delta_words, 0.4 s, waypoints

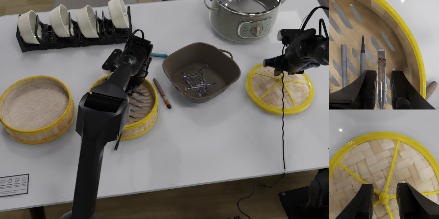R 376 892 812, -2 90 44, 100 1 4, 24. L -91 920 767, -14 97 20, 51 -10 85, 14. Camera 966, 1 80 60, 100 -1 0

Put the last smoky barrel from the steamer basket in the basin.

R down 1 tipaway 0 open 1 L right 1 down 1 tipaway 0 close 14
